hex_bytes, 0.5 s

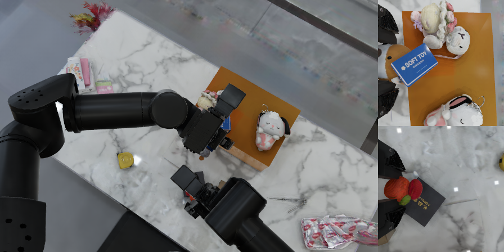R 24 1047 83, -20 96 18, 68 0 74, 29. L 73 944 257, 18 95 24, 80 0 -60, 52. Camera 1122, 0 96 28, 100 0 0

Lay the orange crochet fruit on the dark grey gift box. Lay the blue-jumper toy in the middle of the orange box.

9108F385A72E84CAC4FFFB4192293B86480A700DC2
